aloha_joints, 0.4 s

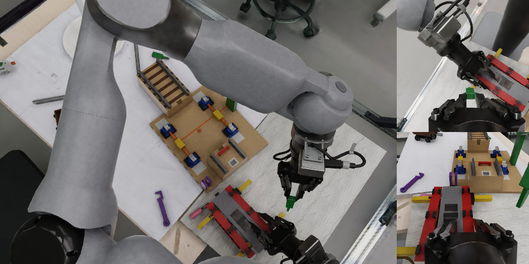R joints -72 62 14 118 -14 -27 -67, 294 13 53, 11 76 -64, 99 -15 0, 30. L joints 128 66 -90 -100 -38 -5 61, 354 -24 196, -26 -24 -93, -49 87 -9, 16. Camera 91 35 1016, 29 24 -93, 64 -77 0
[2.231, 1.152, -1.564, -1.739, -0.670, -0.092, 1.069, 0.18, -1.255, 1.087, 0.247, 2.068, -0.245, -0.471, -1.166, 0.34]

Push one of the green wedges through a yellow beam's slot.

[2.151, 1.170, -1.565, -1.934, -0.506, -0.110, 1.042, 0.00, -1.255, 1.087, 0.247, 2.068, -0.245, -0.471, -1.166, 0.22]
